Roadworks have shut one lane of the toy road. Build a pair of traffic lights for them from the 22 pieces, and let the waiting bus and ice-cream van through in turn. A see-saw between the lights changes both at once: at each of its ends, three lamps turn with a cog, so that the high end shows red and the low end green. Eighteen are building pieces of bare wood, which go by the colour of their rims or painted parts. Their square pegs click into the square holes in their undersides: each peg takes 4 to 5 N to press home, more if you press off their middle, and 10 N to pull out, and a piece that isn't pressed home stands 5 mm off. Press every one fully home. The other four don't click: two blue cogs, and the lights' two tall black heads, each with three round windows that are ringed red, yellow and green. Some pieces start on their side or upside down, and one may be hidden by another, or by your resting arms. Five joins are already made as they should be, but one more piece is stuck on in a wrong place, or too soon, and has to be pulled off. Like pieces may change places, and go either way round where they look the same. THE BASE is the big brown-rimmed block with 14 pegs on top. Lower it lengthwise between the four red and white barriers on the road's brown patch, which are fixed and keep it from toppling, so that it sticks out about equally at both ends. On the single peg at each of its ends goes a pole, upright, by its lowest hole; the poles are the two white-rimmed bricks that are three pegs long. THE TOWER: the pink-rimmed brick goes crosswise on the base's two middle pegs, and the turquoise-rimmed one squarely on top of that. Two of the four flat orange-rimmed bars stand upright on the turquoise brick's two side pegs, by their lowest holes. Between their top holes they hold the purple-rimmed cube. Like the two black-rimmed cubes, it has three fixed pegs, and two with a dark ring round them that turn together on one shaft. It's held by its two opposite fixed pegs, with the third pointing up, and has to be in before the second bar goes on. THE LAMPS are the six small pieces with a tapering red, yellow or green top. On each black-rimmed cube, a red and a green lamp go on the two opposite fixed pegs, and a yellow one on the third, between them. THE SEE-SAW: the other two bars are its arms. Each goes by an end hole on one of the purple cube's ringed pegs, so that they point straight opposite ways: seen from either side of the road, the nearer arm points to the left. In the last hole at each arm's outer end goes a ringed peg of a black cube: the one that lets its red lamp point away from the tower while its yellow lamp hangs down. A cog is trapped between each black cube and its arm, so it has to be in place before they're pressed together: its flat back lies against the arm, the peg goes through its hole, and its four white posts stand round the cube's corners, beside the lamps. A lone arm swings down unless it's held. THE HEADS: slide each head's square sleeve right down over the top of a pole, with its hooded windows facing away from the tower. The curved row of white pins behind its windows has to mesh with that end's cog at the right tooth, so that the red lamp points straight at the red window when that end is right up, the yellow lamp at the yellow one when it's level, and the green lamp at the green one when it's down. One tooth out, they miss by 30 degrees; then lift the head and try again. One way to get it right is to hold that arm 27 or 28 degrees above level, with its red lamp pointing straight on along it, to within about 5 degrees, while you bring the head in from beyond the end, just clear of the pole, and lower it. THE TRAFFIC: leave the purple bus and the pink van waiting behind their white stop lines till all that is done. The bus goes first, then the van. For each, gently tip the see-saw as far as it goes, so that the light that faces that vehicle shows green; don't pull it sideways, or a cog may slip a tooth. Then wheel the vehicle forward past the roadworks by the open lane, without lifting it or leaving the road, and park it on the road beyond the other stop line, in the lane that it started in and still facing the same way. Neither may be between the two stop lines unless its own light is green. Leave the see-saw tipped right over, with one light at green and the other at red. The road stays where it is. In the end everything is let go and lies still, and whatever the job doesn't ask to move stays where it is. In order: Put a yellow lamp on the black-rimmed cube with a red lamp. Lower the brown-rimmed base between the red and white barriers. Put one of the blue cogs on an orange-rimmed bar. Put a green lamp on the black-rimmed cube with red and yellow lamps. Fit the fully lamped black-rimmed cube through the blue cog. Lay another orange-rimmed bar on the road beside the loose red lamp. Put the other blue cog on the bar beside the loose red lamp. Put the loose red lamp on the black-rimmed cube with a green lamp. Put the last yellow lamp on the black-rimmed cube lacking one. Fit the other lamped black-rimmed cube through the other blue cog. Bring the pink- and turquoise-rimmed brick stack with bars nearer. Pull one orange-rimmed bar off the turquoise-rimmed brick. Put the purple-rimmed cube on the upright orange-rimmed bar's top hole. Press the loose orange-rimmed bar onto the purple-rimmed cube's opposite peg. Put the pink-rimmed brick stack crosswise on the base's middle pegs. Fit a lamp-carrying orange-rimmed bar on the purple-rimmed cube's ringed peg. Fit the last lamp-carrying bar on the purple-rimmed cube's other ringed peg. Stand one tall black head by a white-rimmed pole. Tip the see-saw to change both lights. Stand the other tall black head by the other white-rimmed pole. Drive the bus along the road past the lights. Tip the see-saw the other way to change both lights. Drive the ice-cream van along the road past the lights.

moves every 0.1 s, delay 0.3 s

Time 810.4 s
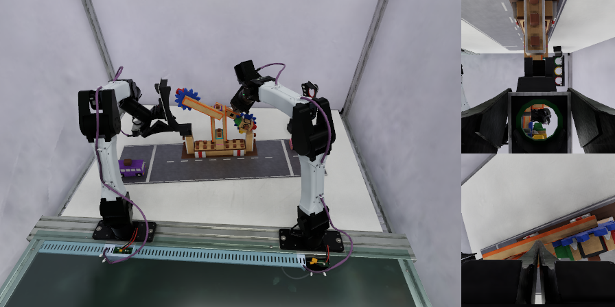C544 R505657478484567573579553469000 L443671470568573504496499600072

R500497502 L504502495
R500497502 L504502495
R500497502 L504502495
R499497502 L504502495
R499497501 L504502495
R499497502 L503501496
R500497502 L502498498
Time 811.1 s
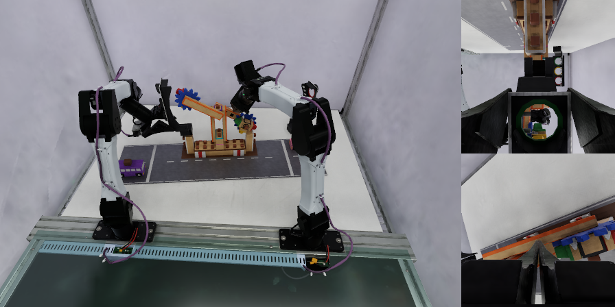C544 R505657478484567573579553469000 L443671470568573503495500600072

R500497502 L500496499
R500497502 L499496500
R499497502 L500496499
R499497502 L500496499
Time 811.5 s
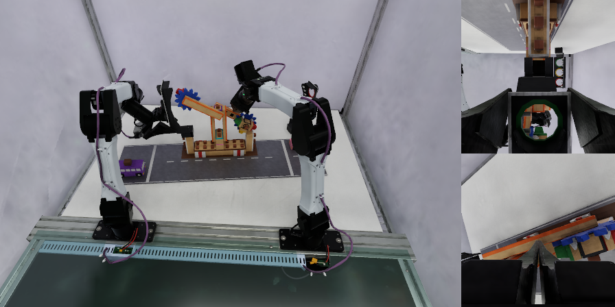C544 R505657478484567573579553469000 L444673469568573502495501600072

R499497502 L500496499
R500497502 L499495500
R500497502 L499495500
R500497502 L500495499
R499497502 L500495499
R499497502 L499495499
R499497502 L499496500
R500497502 L499496500
R500497502 L500496500
R500497502 L500496499501500502490
R499497502 L502496499
R499497501 L503495499501500503490
R499497501 L504495499501500505490
R500497502 L503495500501500507490
R500497502 L502495501501499509490
R500497502 L499495502501499509490
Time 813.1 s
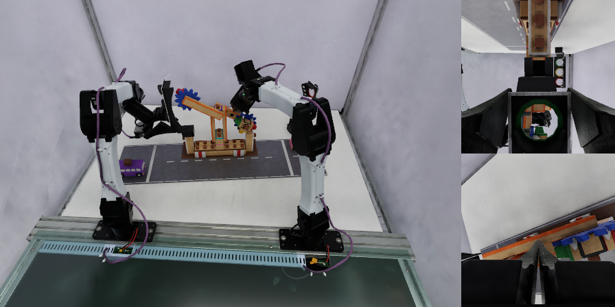C544 R505657478484567573579553469000 L445672469568573502496502600072

R499497502 L497494503502499509490
R499497502 L496493504503499507490
R499497502 L495493504503499506490
R500497502 L495493504503499505490
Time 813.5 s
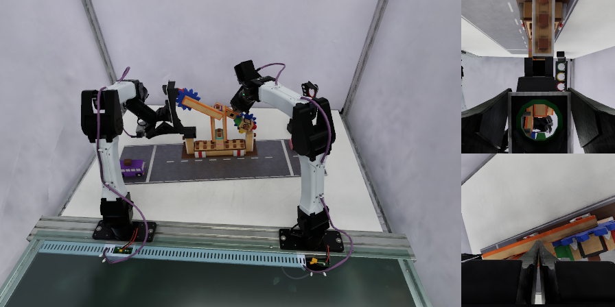C544 R505657478484567573579553469000 L447672468565576500496503600072

R500497502 L495493505503499504490
R500497502 L495493504503499504490
R499497502 L495493504503500504490
R499497502 L495493504503500504490
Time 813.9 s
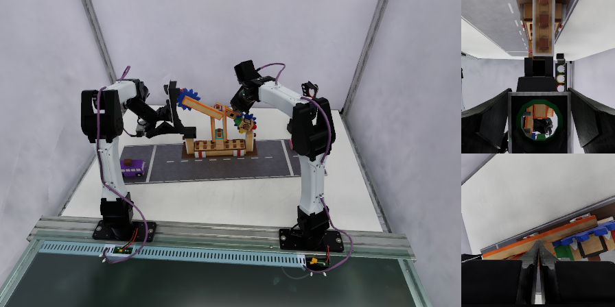C544 R505657478484567573579553469000 L447672467563578501495503600072

R499497501 L495493504503500504490
R500497502 L495493504503500504490
R500497502 L495493504503500504490
R500497502 L496494504503500503490
R499497501 L497495502
R499497501 L499497501
R499497501 L499498500
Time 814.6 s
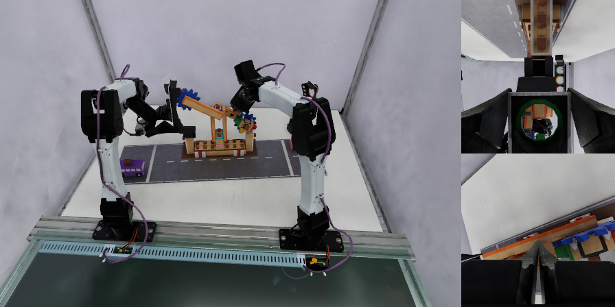C544 R505657478484567573579553469000 L447672468561579502495502600072

R500497502 L499498501
R500497502 L499498501
R500497502 L499498501
R499497501 L500498501
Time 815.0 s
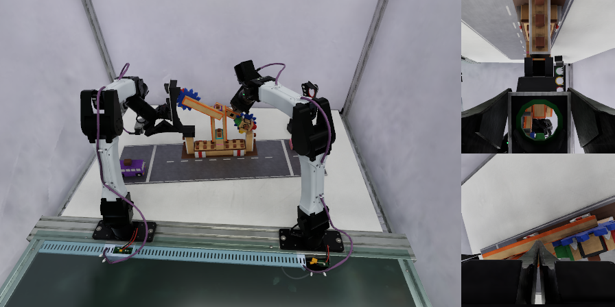C544 R505657478484567573579553469000 L446671468560580502495501600072

R499497501 L500498501
R500497502 L500498501
R500497502 L499498501
R500498502 L500498501
R500498501 L500498501
R500498501 L500498501
R500498501 L500498501
R500498501 L499499501
R500498502 L499500501
R500498501 L499502501
R500498501 L499503501
R500498501 L499505501
R500498501 L499507500
R500498501 L499507500
R500498501 L499507499
R500498501 L499507499
R500498501 L499507498
R500498501 L499507498
R500498501 L499507498
R499498501 L499507498
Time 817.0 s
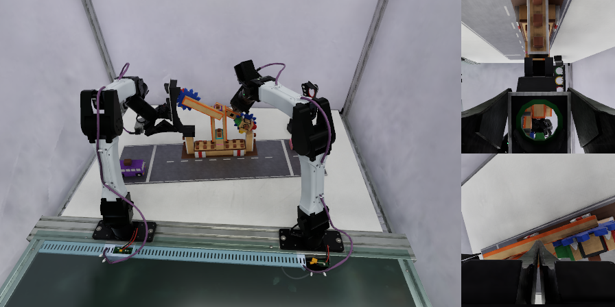C544 R505656478484566573579553469000 L446671469560580503495500600072

L499507498
L499507498
L499506497
L500503498
L500502499
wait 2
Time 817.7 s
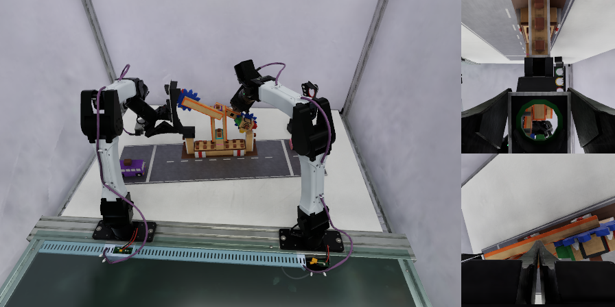C544 R505656478484566573579553469000 L446672468560580503495500600072

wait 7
L500501500
L500502500
R500499500 L499504501500501498490
L498506501500501497490
L498508501500501496490
R500500499 L498511501499500495490
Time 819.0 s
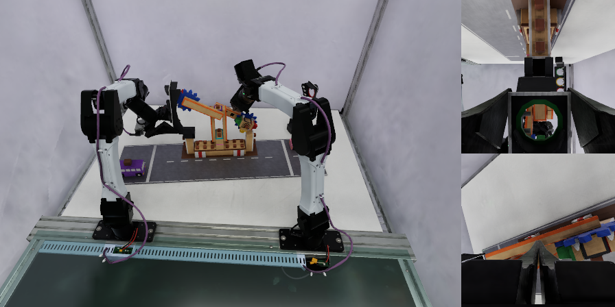C544 R505656478484566573579554469000 L446673468560580503496500600072

R501500499 L498512502499500495490
L498514502499500496490
L498515502498500497490
R501502498 L498516502498500497490
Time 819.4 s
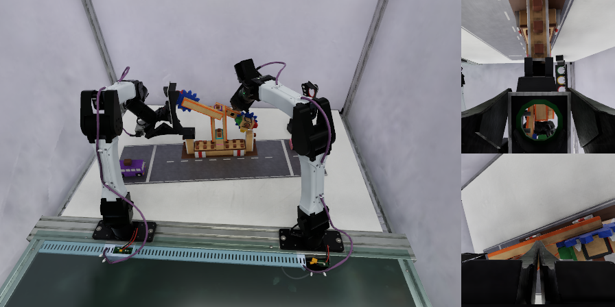C544 R505655479483565574578554470000 L446674468562578504497498600072

R501503498 L498517502497499497490
R501502498 L498518502497499497490
R501503498 L498517501496499497490
R501503498 L498516502496499497490
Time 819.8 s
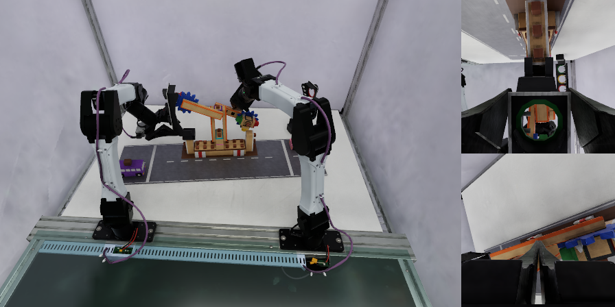C544 R505654479483565574578555470000 L446676469563577504498496600072

R501504498 L498514501496499497490
R501504498 L498513501496499498490
R501504498 L498512501496499498490
R501504498 L498511501496499498490
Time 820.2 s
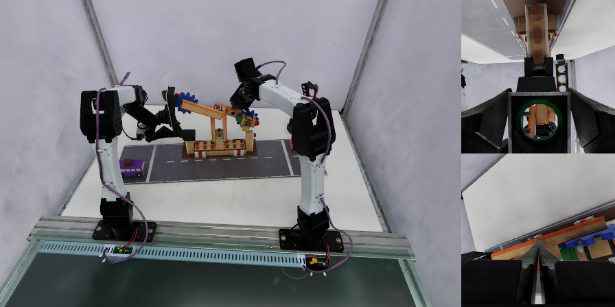C544 R505654479483565574578555470000 L446677468564577505497496600072

R501504498 L498511501496499498490
R501504498 L498511501496499498490
R501504498 L498511501496499498490
R501505498 L498511501496499498490
R501505498 L498510501496499498490
R501505498 L499508501496499499490
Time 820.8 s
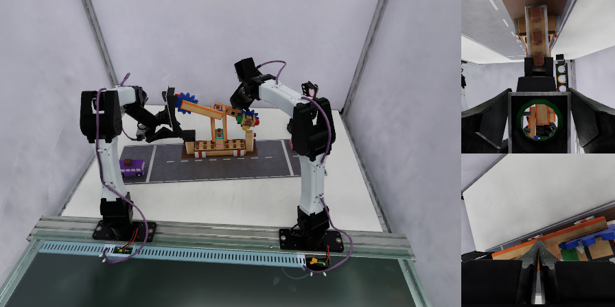C544 R505654479483564575578555470000 L446678468564576505497496600072

R501504499 L499507501497499499490
R501504499 L499507501497499499490
R501504499 L499507501497499499490
R501504499 L499507501497499499490
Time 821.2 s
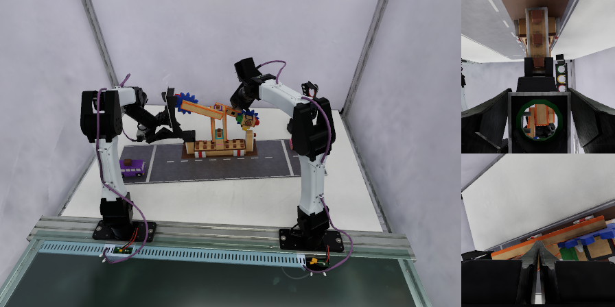C544 R505654479483565574578555470000 L446679469565576504497497600072

R500504499 L499507501497499499490
R501504499 L499506500497499499490
R500504499 L499505500
R501504499 L499504500
R500504499 L499502500
R500504499 L499503500
R500504499 L499503500
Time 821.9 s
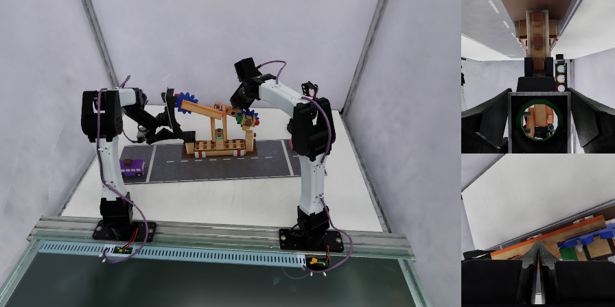C544 R505654479483565574578554470000 L446680469566575503497499600072

R500504499 L499502500
R501504499 L499502500
R500504499 L499502500
R500504499 L499502500
R500504499 L499501500
R500504499 L499500500
R500504499 L498498500501500500490
R500504499 L498495500501499499490
R500504499 L498492499
R500503499 L498489499501499498490
R500503499 L498486499501499497490
R500503499 L498483499501499496490
R500503499 L498480500500499496490
R500503500 L498479500499500495490
R500502500 L498478501499500496490
R500502500 L499478502499500496490
R500502500 L500481502499499497490
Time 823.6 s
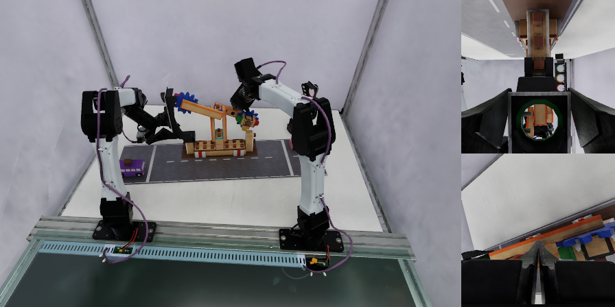C544 R505654479484566574578554469000 L445679469567574503496499600072

R500502500 L500483501500499497490
R499502500 L500484501500499497490
R500502500 L501484501500499497490
L501484501500499497490
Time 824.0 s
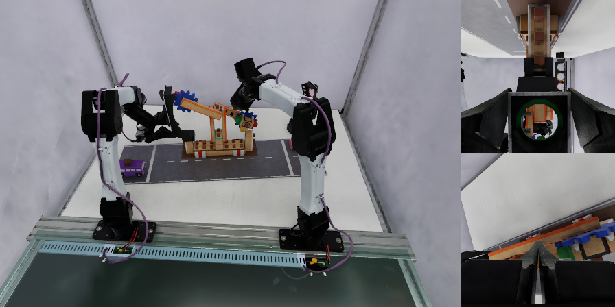C544 R505654478484566574578554469000 L445678469567574502497501600072

L500484501500499497490
R499502500 L501484501500499497490
L501484501500499497490
L501484501500499497490
L500484501500499497490
L501484501500499497490
L501485501500499497490
L501487501501499497490
L501487501501500497490
L501487501501500497490
